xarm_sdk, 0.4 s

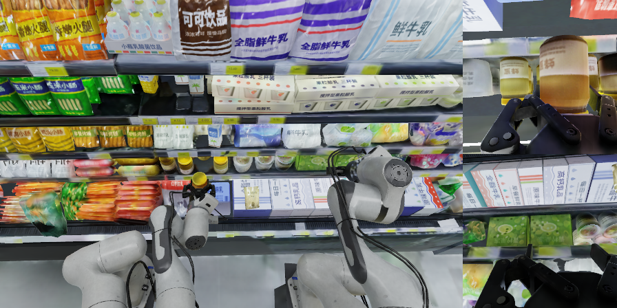R 350 -425 605, 48 -1 -88, -3 100 -2, 87. L 372 132 386, 89 11 -44, -10 99 4, 69. Camera -134 -28 1462, 52 2 -85, 7 -100 2
right.set_servo_cartesian([349.8, -425.1, 604.8, -178.4, 28.7, -177.6])
right.set_gripper_position(845)
left.set_servo_cartesian([372.1, 131.8, 385.9, 174.4, 63.7, -179.2])
left.set_gripper_position(674)

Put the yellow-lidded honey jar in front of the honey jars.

left.set_servo_cartesian([383.3, 123.6, 388.7, 179.1, 64.8, -175.6])
left.set_gripper_position(282)
